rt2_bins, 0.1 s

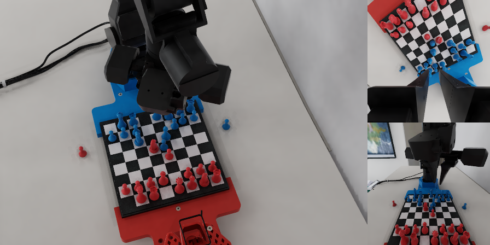R 149 23 112, -3 1 -100, -53 -85 1, 16. Camera 617 -102 766, -53 17 -83, 31 95 0

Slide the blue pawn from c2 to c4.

0 126 128 124 129 131 126 206
